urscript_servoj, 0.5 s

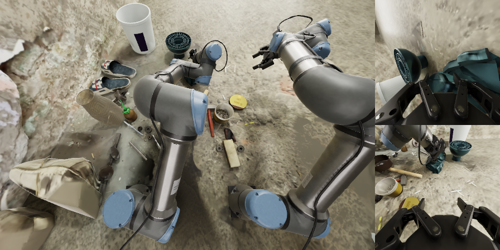R joints -103 -132 -66 -75 135 -95, 741 -370 168, 12 70 -71, 99 -17 0, 88. L joints -108 -142 -69 -29 120 58, 831 -6 79, 57 34 -75, -72 -24 -65, 67. Camera 77 14 769, 40 0 -92, 0 -100 0
servoj([-1.7937, -2.2988, -1.1531, -1.3173, 2.3611, -1.6611]) # right
rq_move(0) # right
servoj([-1.8789, -2.4771, -1.2016, -0.5058, 2.0910, 1.0182]) # left
rq_move(61) # left

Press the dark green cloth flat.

servoj([-1.8496, -2.4862, -1.1918, -0.4920, 2.0761, 1.0461]) # left
rq_move(63) # left
